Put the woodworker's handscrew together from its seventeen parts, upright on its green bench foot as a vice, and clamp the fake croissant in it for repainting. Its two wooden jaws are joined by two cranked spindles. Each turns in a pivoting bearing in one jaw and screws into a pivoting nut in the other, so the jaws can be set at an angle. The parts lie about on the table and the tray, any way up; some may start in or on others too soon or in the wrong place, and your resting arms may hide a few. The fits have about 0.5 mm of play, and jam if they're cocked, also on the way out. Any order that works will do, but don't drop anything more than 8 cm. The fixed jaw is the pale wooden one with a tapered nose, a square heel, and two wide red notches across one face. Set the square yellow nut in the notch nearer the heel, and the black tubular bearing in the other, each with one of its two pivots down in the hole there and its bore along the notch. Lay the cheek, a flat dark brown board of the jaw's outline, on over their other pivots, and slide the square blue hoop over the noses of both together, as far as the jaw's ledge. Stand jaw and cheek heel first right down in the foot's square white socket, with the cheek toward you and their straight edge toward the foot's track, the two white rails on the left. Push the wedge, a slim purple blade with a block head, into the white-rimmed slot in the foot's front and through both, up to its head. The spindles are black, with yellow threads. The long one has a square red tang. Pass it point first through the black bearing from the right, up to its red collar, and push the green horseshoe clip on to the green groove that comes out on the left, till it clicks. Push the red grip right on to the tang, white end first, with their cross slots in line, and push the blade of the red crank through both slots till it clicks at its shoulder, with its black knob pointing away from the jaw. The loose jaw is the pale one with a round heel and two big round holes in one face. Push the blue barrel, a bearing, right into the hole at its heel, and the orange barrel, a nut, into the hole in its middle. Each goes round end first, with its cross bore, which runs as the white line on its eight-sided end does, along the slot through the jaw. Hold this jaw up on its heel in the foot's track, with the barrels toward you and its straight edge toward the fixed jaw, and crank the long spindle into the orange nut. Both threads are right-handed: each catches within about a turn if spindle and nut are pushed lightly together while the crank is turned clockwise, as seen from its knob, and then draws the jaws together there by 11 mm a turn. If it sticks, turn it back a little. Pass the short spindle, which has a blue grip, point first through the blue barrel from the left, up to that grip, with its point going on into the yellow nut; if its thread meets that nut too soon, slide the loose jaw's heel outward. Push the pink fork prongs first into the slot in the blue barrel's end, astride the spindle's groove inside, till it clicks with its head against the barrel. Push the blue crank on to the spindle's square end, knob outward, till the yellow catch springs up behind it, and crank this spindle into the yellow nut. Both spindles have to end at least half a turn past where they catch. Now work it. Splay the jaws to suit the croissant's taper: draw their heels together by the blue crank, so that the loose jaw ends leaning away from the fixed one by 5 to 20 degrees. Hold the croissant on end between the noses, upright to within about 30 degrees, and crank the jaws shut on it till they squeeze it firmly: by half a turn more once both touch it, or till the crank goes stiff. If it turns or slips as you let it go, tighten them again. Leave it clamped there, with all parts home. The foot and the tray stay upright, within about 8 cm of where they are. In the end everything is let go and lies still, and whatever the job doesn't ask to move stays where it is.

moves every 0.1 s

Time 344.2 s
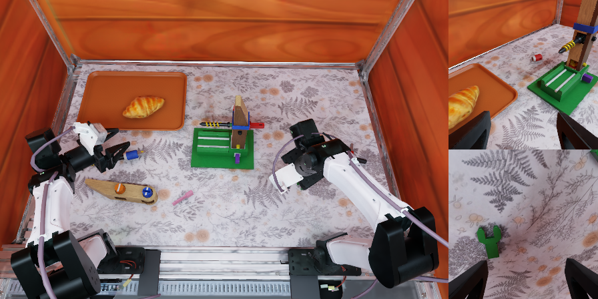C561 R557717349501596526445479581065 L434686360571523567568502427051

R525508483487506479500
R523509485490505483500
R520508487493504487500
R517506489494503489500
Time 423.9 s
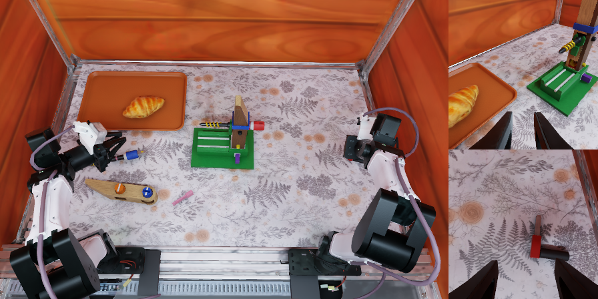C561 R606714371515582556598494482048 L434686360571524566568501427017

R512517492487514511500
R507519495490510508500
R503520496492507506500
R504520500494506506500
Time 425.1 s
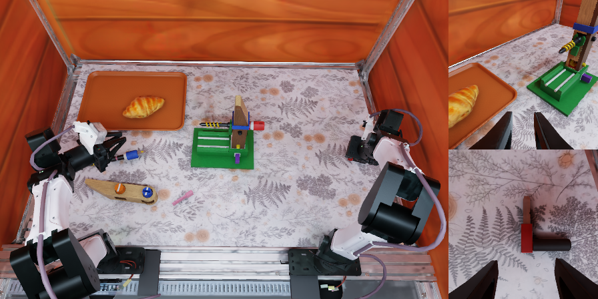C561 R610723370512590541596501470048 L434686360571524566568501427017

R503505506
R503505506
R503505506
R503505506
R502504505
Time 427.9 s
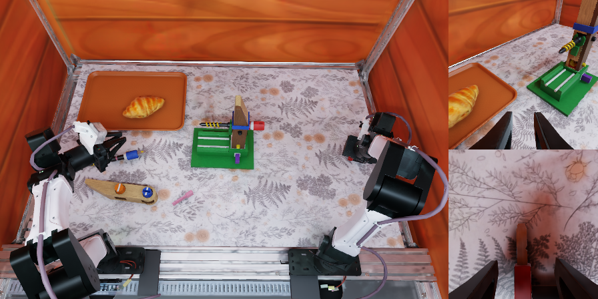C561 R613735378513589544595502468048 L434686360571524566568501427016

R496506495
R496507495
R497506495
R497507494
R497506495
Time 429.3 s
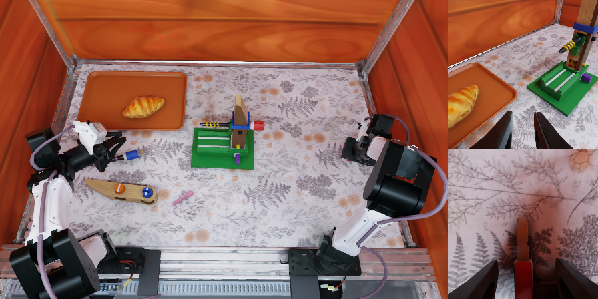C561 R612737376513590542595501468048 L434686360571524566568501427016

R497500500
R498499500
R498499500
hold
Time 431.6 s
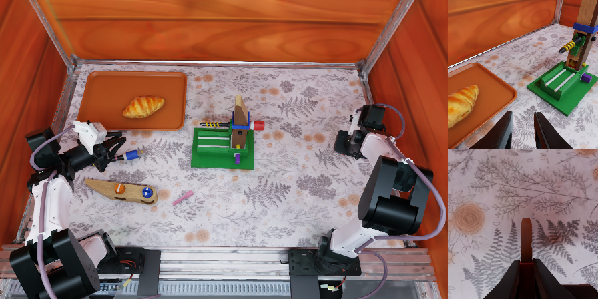C561 R602726376511589544596502473013 L434686360571524566568501427016

R461498487498507501490
R463498487499508500490
R463497489500508500490
R476496491501508499490
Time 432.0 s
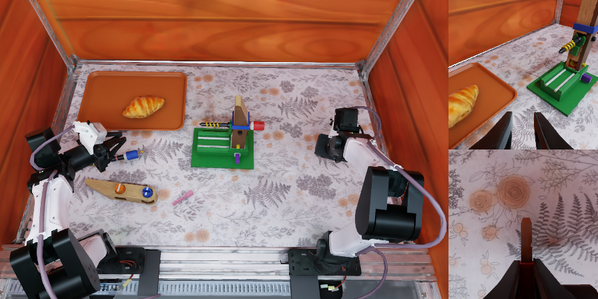C561 R585726373509590542597502474013 L434686360571524566568501427016

R477495492501509499490
R475496492501509499490
R465496490500508499490
R475496491501508499490
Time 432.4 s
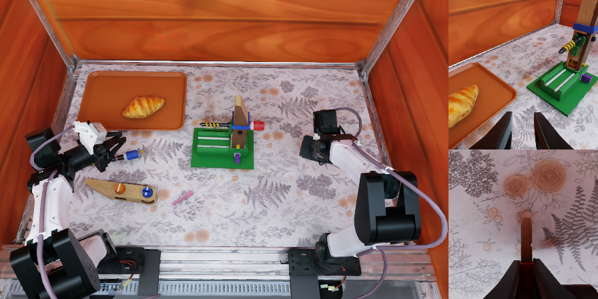C561 R573726371509590542596502473013 L434686360571524566568501427016

R477496491501509499490
R476496491501509499490
R468496490501508499490
R476496492501508499490
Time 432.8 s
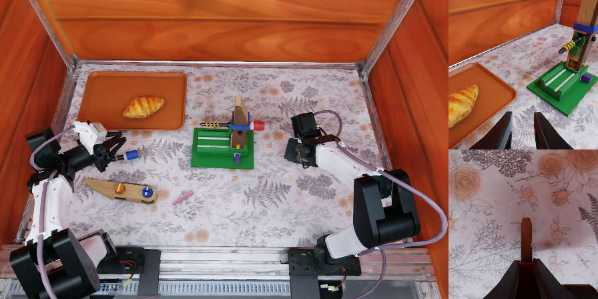C561 R561727368509591541596503473013 L434686360571524566568501427016

R478497494501509498490
R480498496501509498490
R476499497501508498490
R481499500501508498490
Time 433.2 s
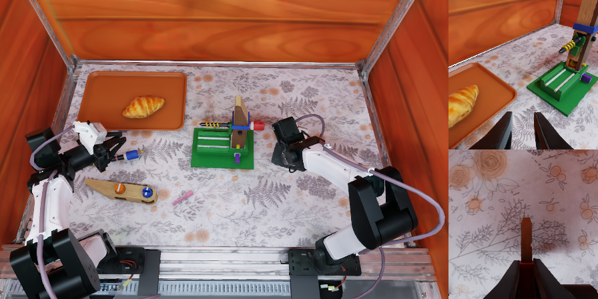C561 R552727365510591541596503471013 L434686360571524566568501427016

R489502502501508498490
R494505503502508498490
R496507504502507498490
R497506505502506498490
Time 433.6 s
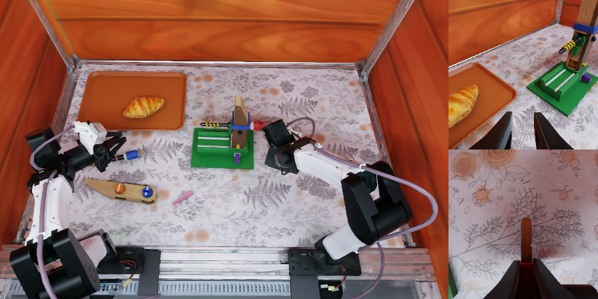C561 R548730364512591539595502468013 L434686360571524566568501427016

R497506506503505498490
R498503507503504498490
R500504508504504498490
R502506508503504498490
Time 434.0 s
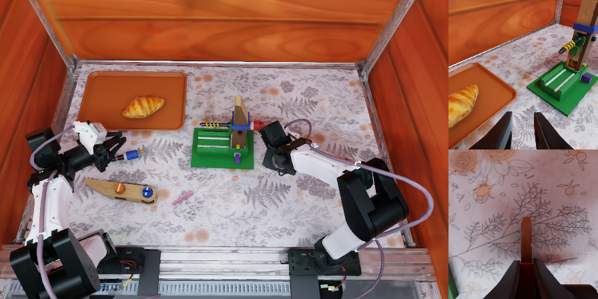C561 R547731364512591539595502467013 L434686360571524566568501427016

R502508508503504498490
R503508506503504498490
R503505505503504498490
R504503504502504498490
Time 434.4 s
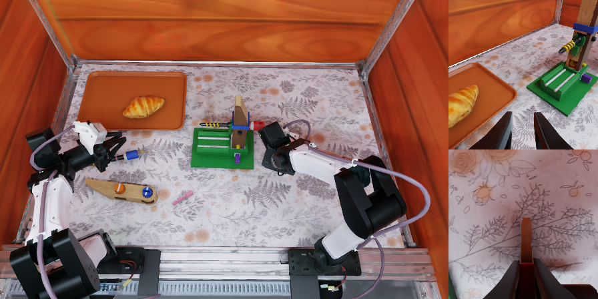C561 R547732365512591540594502467013 L434686360571524566568501427016

R504502504502503498490
R504502504502503498490
R504502504502503498490
R503502503502503498490
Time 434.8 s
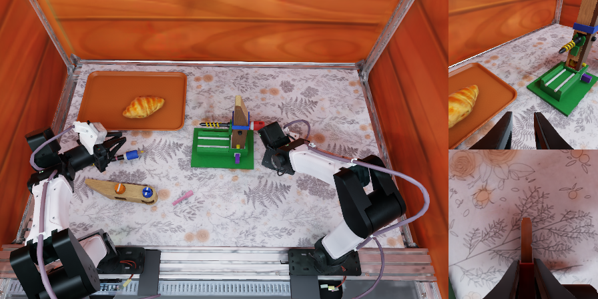C561 R547733365513590541594502466013 L434686360571524566568501427016

R503502502501502498490
R502501501
hold
hold
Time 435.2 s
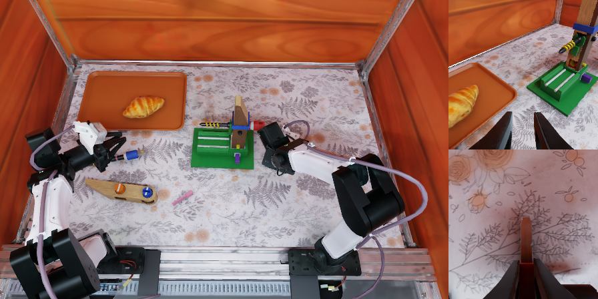C561 R548733366515590541593501464013 L434686360571524566568501427016

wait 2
R499502500
R499504500501500500490
R499507500
R500509501502499500490
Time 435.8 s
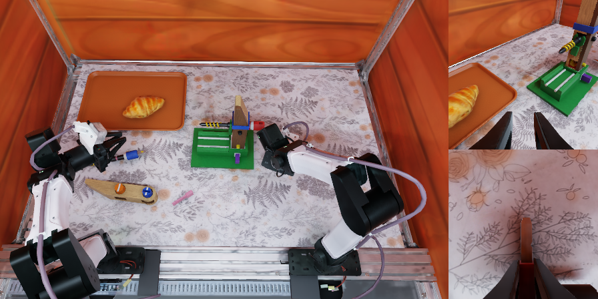C561 R548735365515590542593501464013 L434686360571524566568501427016

R500506502
R499505503
R499504503
R499504503
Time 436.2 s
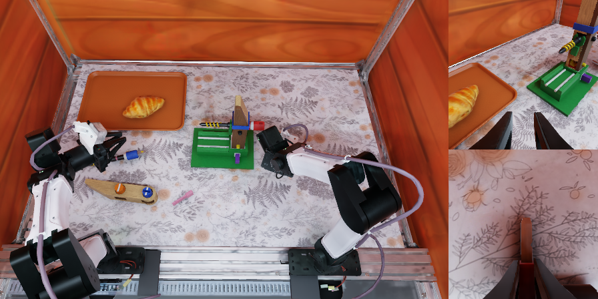C561 R548737366515589543593501464013 L434686360571524566568501427016

R500505501
R499503501
R499503501
R499503500
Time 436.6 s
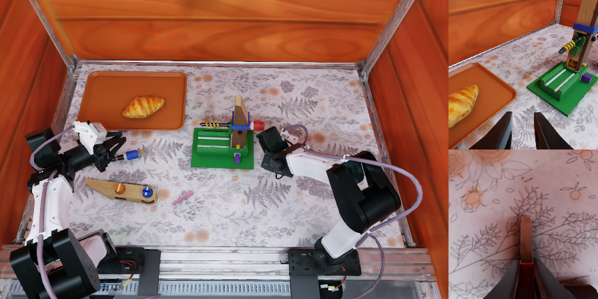C561 R548737366516589543593501464013 L434686360571524566568501427016

R499502500
R499502500
R499503500
R499503500
R499502500
R500500500500500500490
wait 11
R500500500500500500514
R500500500500500500509
R500500500500500500507
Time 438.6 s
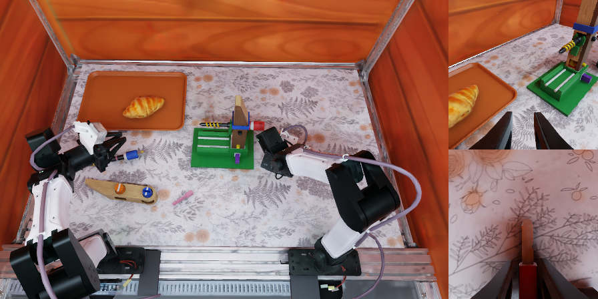C561 R548737366516589544593501464023 L434686360571524566568501427016

hold
R500498499
R500498499
R500498499
R500498499
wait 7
R500498501
R500498501
R500498501
R500498501
R500498501
R500498501
R500498501
R500498501
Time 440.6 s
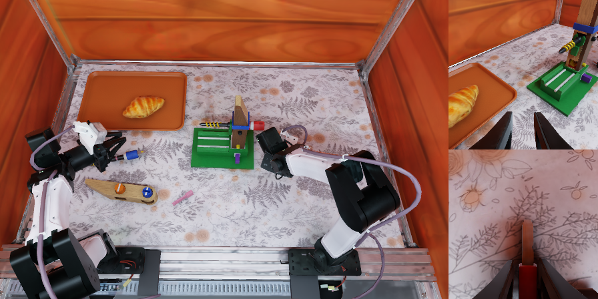C561 R548737366516589543593501464022 L434686360571524566568501427016

R500498501
R499498502
R499498502
R499499502
R499499502
R499499502
R499495499
R498490496
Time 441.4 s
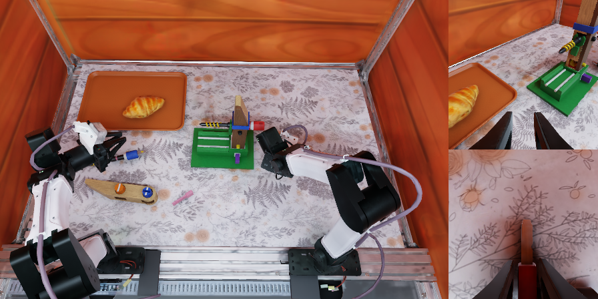C561 R548737366516589543593501464022 L434686360571524566568501427016

R499479491500499501500
R499471487500498502500
R509466485499494505515
R518466483497490507515
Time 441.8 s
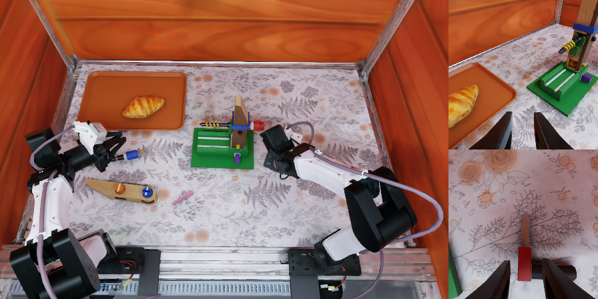C561 R549726363511588547594506467032 L434686360571524566568501427016

R525474483496483508508
R529485481495479508500
R520502480496473506500
R509511481498469505500
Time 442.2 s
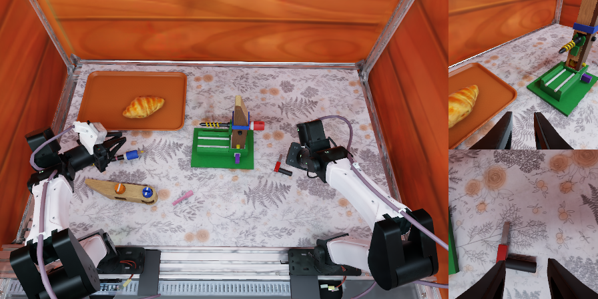C561 R559716361500587550596514476036 L434686360571524566568501427016

R500515485502467504500
R496513492506467505500
R495508498511467506500
R495504503514468507500
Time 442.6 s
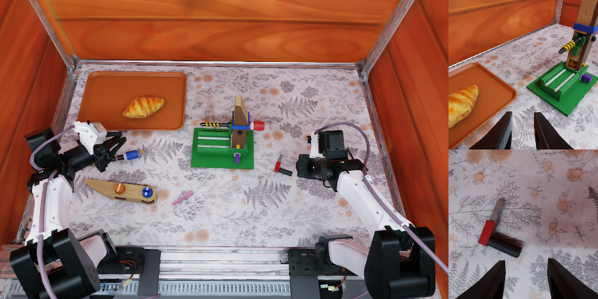C561 R564721356484586548598517503036 L434686360571524566568501427016

R495502504516467507500
R494501504517467508500
R493500503517467508500
R493501501517466508500
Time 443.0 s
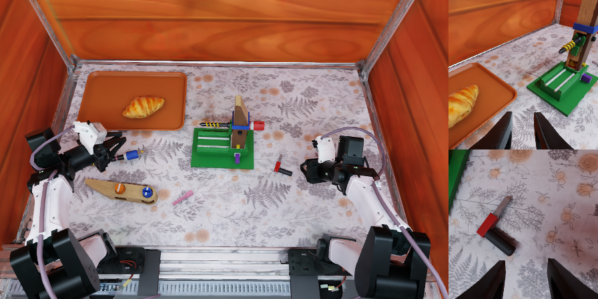C561 R567721356467579551594521528036 L434686360571524566568501427016

R492504500516466508500
R493506498516466508500
R493504497517467509500
R494501497518467509500
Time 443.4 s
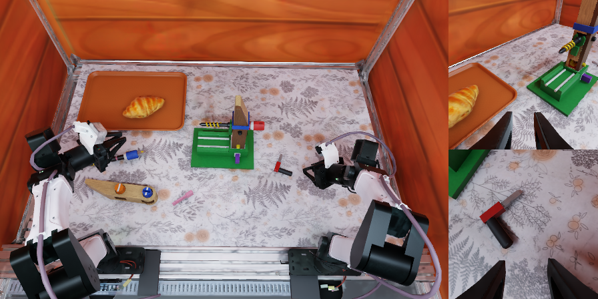C561 R568724355453574548584521550036 L434686360571524566568501427016

R494498498518468509500
R494496498518468510500
R494497495517469511500
R495498491515470512500
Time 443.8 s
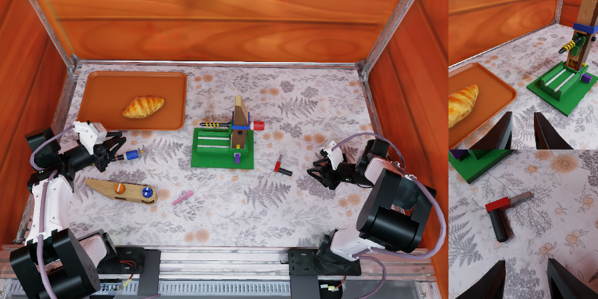C561 R571725356438566543567515573036 L434686360571524566568501427016

R493499490514472513500
R491498489513473513500
R484500490511479513500
R481500491508485513500
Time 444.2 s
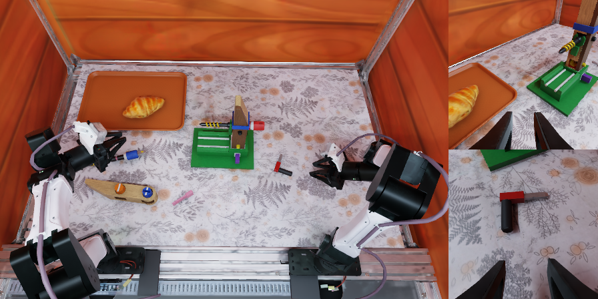C561 R573727356426560531544508589036 L434686360571524566568501427016

R479500493505491512500
R482500496503494512500
R482500498501497511500
R482501499500498511500
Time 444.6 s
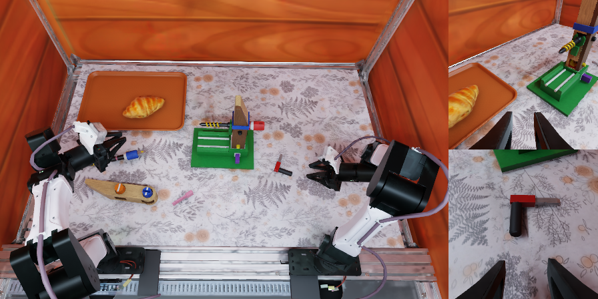C561 R570729355422557527536504593036 L434686360571524566568501427016

R483501500499500510500
R483502501499501510500
R486503500498501510500
R488502497497502510500
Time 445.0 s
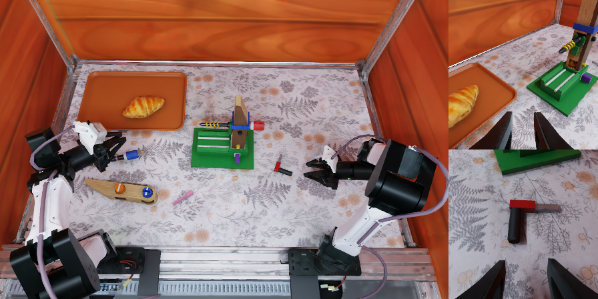C561 R568729356422556527534502594036 L434686360571524566568501427016

R489502496497502511500
R489502496497502511500
R489502495496502511500
R489502495496502511500
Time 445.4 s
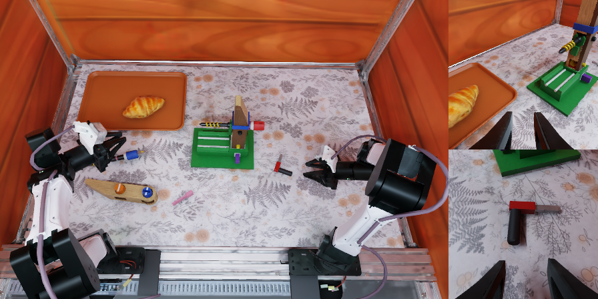C561 R567729356421555527534502594036 L434686360571524566568501427016

R490501495497502509500
R493498498498502506500
R496497500500501504500
R499498501
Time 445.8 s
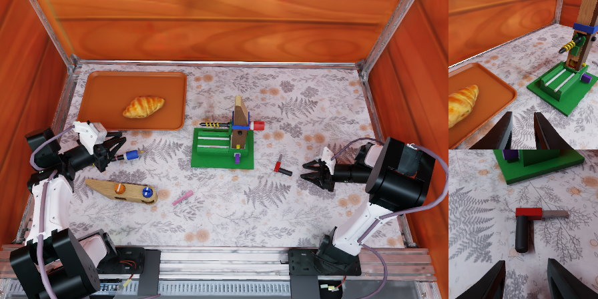C561 R565729355418550527535508593036 L434686360571524566568501427016

hold
hold
hold
hold
R495504500
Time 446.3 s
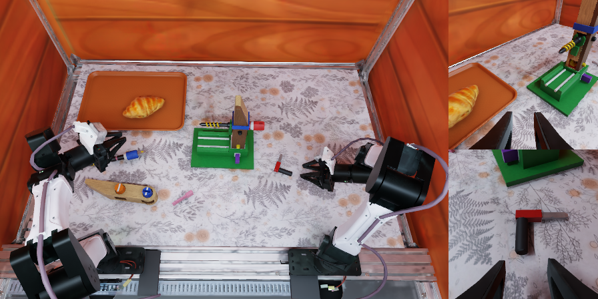C561 R565729355417549527535508593036 L434686360571524566568501427016

R489507500500501499500
R482511502
R480510505
R486505511504502498500
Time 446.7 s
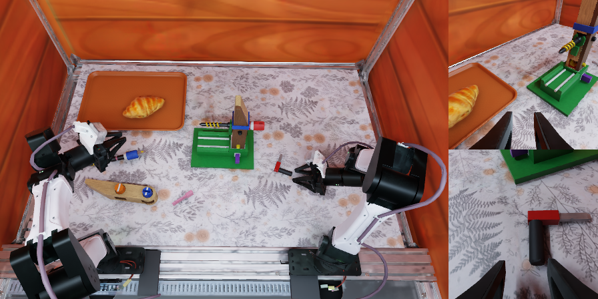C561 R558734353417550524534512593036 L434686360571524566568501427016

R490502514505503498500
R493500514505503498500
R494498514505502498500
R494497513505502498500
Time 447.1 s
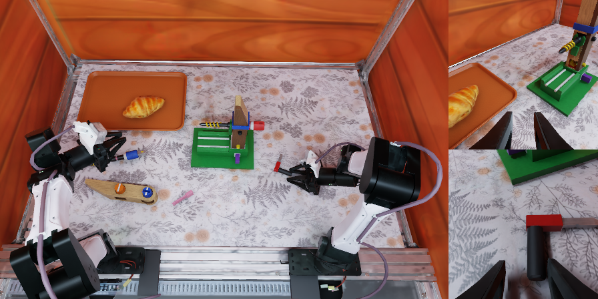C561 R555736354417550525535512593036 L434686360571524566568501427016

R496497511505502498500
R496498509505501499500
R496497510505501498500
R495498510505501498500
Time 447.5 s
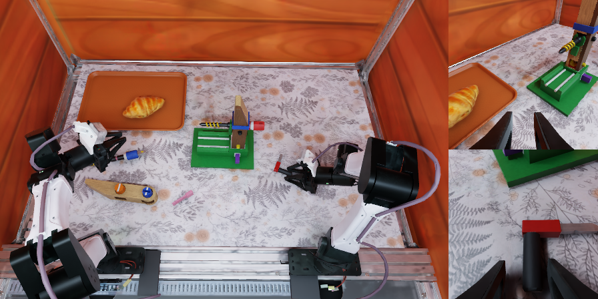C561 R553737356417550526536510593036 L434686360571524566568501427016

R496498507504501499500
R499497506503501498500
R501497505503501498500
R502497505503501498500
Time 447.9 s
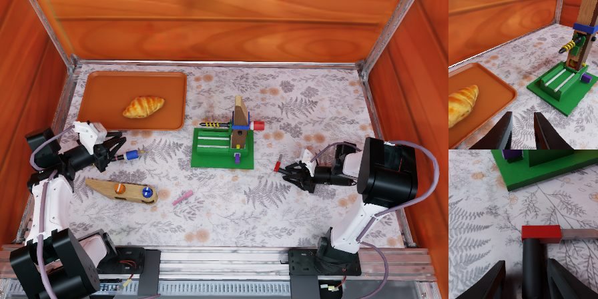C561 R552737356417549527536510593036 L434686360571524566568501427016

R502497505503501497500
R501498504503500497500
R501498504503500498500
R502498503503500498500
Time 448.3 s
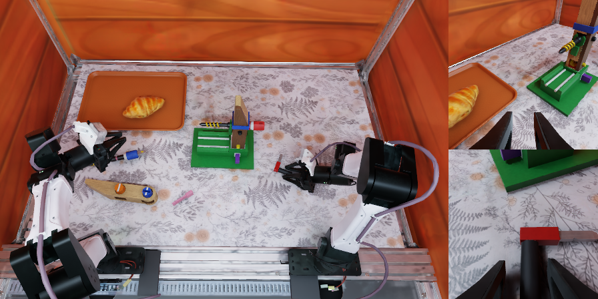C561 R552736357417549527536509593036 L434686360571524566568501427016

R502498503
R502499502
hold
hold
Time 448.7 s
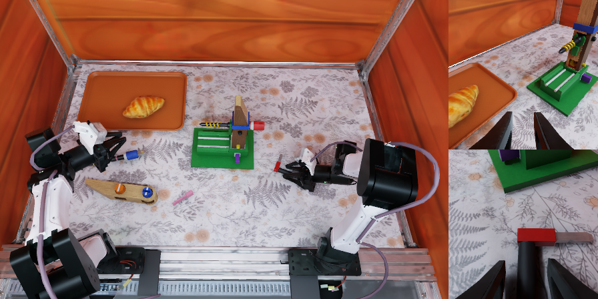C561 R553736357418550528536507593036 L434686360571524566568501427016

hold
R500501500499500500463
R500500500500500500463
R500500500500500500485
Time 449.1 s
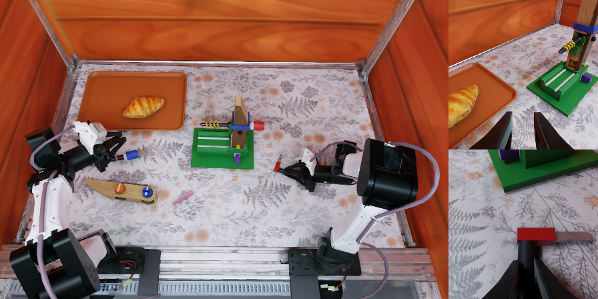C561 R553736357418550528536507593014 L434686360571524566568501427016

R500500500500500500486
R500500500500500500486
R500500500500500500486
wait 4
R500495500
R500491500
R500479500
R500469499
R498462500501499500490
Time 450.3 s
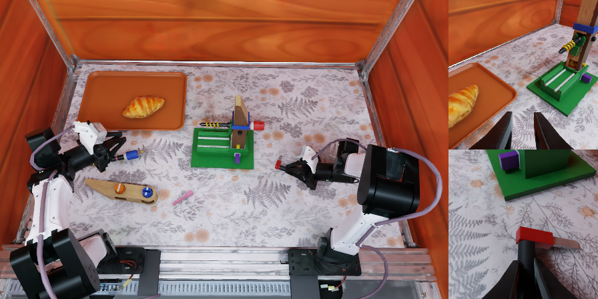C561 R553730358419550530536503593014 L434686360571524566568501427016

R496459502504499499490
R493461503509497498490
R490463504513496497490
R489464507517495497490
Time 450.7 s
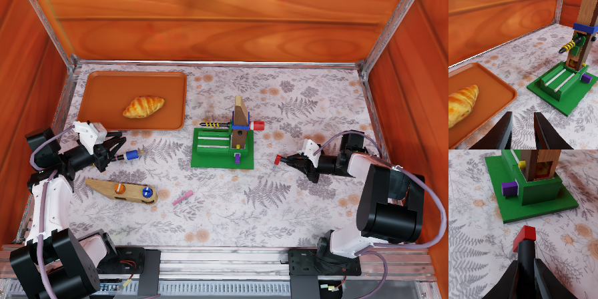C561 R551718359419548534533490594014 L434686360571524566568501427016

R489464510520495496490
R489464512522495495490
R489463514525495495490
R490463516526495495490
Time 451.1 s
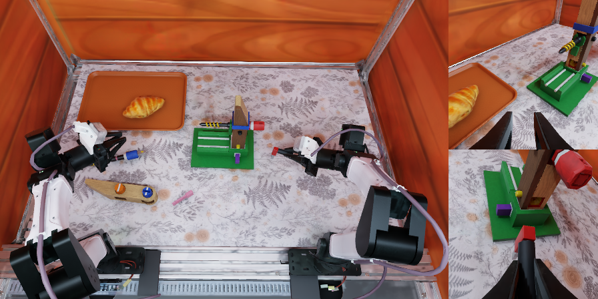C561 R547708361419544539527469591014 L434686360571524566568501427016

R490463517527495494490
R490462517527496494490
R490460517529495493490
R491458518530495493490
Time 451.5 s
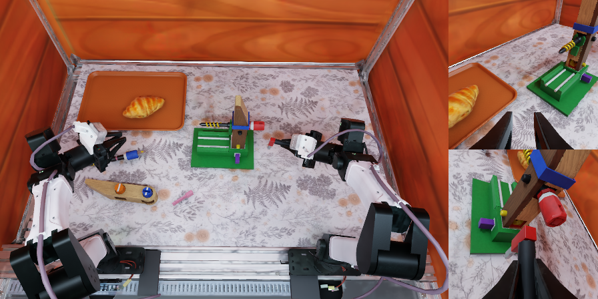C561 R544699364419538544521448583014 L434686360571524566568501427016

R491457519531495493490
R491454521533495493490
R491450522535495492490
R491448521536495492490
